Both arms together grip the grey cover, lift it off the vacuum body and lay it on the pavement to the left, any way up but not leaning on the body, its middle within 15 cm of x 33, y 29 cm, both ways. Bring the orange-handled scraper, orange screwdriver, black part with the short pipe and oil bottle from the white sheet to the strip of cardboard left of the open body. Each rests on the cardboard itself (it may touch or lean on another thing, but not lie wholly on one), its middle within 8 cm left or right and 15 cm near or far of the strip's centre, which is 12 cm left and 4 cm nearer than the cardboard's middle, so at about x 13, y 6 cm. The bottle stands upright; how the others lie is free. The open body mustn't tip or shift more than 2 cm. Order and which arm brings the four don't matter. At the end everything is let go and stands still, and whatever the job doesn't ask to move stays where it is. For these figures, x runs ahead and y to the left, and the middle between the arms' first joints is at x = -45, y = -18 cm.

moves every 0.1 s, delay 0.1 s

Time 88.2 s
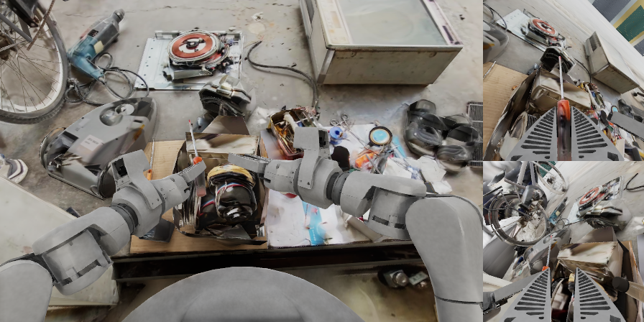C561 R500642331434554552574558533044e562597208 L472652329535562571584447505024e425598190

R520499502511487478506e542489515 L440496519501494522490
R524499506511487478500 L443499518500494522490
R522499506512487478505 L451512516499496519490
R522497506512487478500 L459526514497498516490
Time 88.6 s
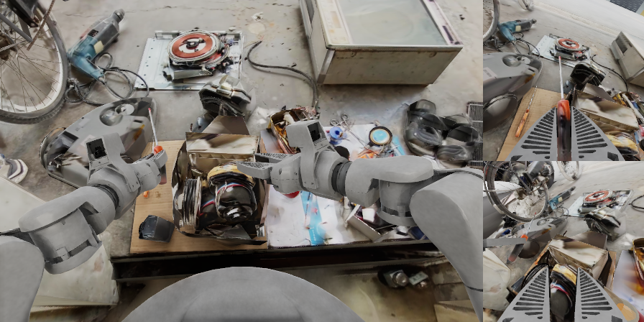C561 R506643330443566549579528555050e577593212 L448652337508568573596474513024e421596197

R520497505512487478505 L471544511495501509490
R521497506512487478500 L483555509493504502490
R519497506511486479506 L489561506493504500490
R519496507512487479505 L493561506493504500490
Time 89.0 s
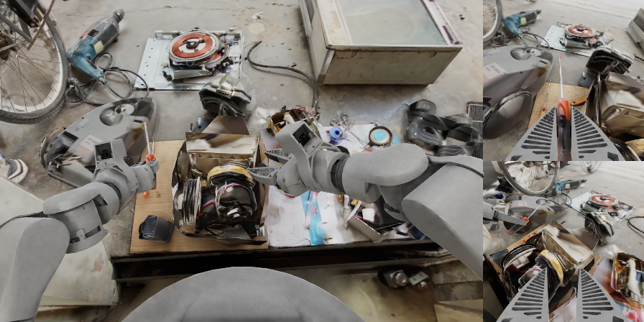C561 R513645329455575549569495572055e587587217 L438671340503574567598484512024e417592205

R517495508512488480505 L497557505494503500490
R514497506511488481500 L495550506495503501490e507492529
R518508508503492486500 L498537504496502500490
R520519508496497490500 L503526503497502499490
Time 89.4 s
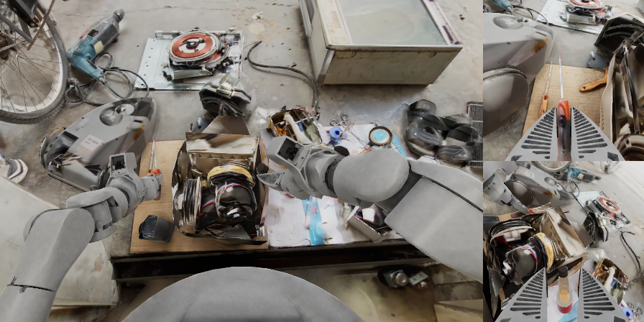C561 R518647329467579551550468581060e594581221 L436694341506580560598485510024e417589216

R517516510496500494500 L502519503
R509510507497500497500 L500516503
R504504505 L501513501
R501499505 L502511501
